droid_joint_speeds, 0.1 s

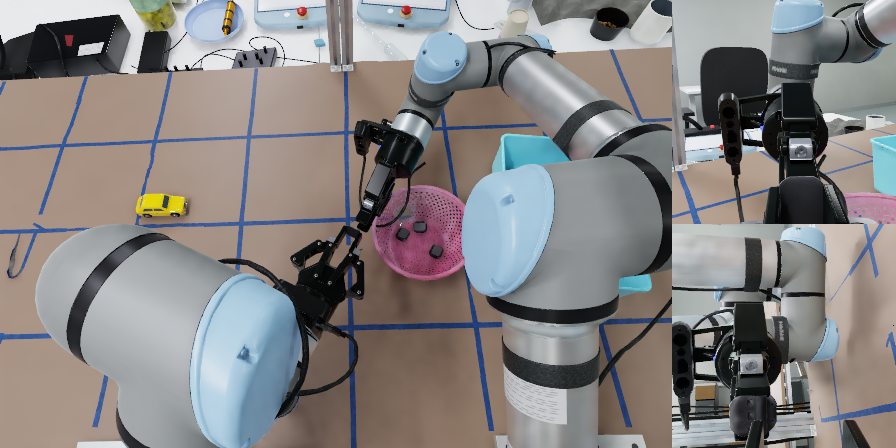R joints 97 -38 60 -33 -56 -83, 469 -33 162, -86 49 -15, 13 -8 -99, 46. L joints -117 -137 -137 93 87 0, 429 -8 187, 87 -50 0, -50 -87 0, 25. Camera 167 -10 806, 42 4 -91, -2 -100 -5

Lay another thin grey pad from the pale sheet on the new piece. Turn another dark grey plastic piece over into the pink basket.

[0.01, 0.06, -0.07, 0.18, 0.01, -0.11, 0.47, 0.00, 0.00, 0.01, -0.01, 0.00, 0.00, 1.00]
